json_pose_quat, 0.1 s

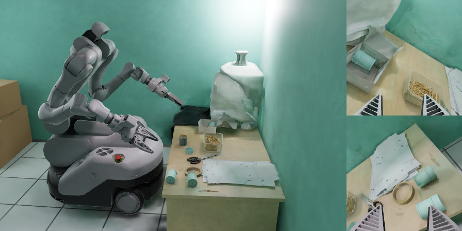R 343 -308 195, 78 20 -60, -20 -82 -53, 62. L 428 287 217, 83 -16 -53, 16 -85 51, 54. Camera 584 -1770 887, -9 93 -34, 100 10 0
{"right": {"position": [0.343, -0.308, 0.195], "rotation": [0.211, -0.868, 0.212, -0.397], "gripper": 0.062}, "left": {"position": [0.428, 0.287, 0.217], "rotation": [0.196, 0.853, 0.194, 0.443], "gripper": 0.054}}

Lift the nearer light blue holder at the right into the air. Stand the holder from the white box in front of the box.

{"right": {"position": [0.350, -0.325, 0.178], "rotation": [0.263, -0.862, 0.261, -0.347]}, "left": {"position": [0.460, 0.309, 0.201], "rotation": [0.230, 0.856, 0.260, 0.383]}}
